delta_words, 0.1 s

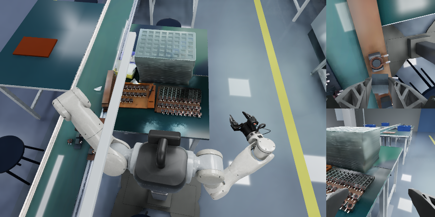R 450 984 511, -27 26 93, 96 1 28, 82. L -442 1156 463, 10 98 -17, 94 -15 -30, 21. Camera 1243, 1 87 49, 100 -2 0

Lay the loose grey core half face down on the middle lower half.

L left 1 down 1 near 18 tipnear 14 ccw 5 tipleft 7 close 12
